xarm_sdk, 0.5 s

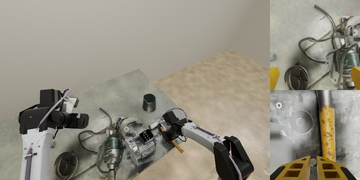R 343 -140 45, 21 9 -97, 53 -85 4, 7. L 279 354 319, 50 -1 -87, -2 -100 0, 94. Camera -42 67 874, 69 1 -72, 4 -100 2
right.set_servo_cartesian([343.0, -139.6, 44.6, 177.9, -12.8, 32.7])
right.set_gripper_position(62)
left.set_servo_cartesian([279.5, 353.9, 319.4, 179.8, -30.0, -1.0])
left.set_gripper_position(850)

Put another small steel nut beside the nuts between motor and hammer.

right.set_servo_cartesian([324.2, -128.3, 24.8, 179.9, -16.7, 30.3])
right.set_gripper_position(37)
left.set_servo_cartesian([279.5, 353.9, 319.6, 179.8, -30.1, -1.0])
